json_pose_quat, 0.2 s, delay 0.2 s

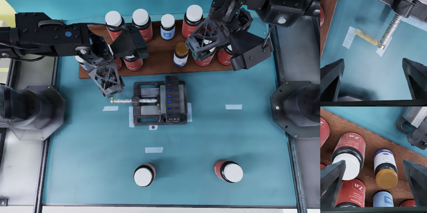R 126 -122 209, -1 0 -100, -49 87 0, 66. L 67 162 161, 0 2 -100, -90 -44 -1, 66. Camera -133 4 676, 22 3 -97, -1 -100 -3
{"right": {"position": [0.126, -0.122, 0.209], "rotation": [0.003, 0.255, -0.967, 0.000], "gripper": 0.066}, "left": {"position": [0.067, 0.162, 0.161], "rotation": [0.008, -0.848, 0.529, 0.003], "gripper": 0.066}}

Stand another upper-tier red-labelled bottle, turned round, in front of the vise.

{"right": {"position": [0.177, -0.114, 0.207], "rotation": [0.005, 0.197, -0.980, 0.004]}, "left": {"position": [0.101, 0.174, 0.160], "rotation": [0.007, -0.820, 0.573, 0.007]}}
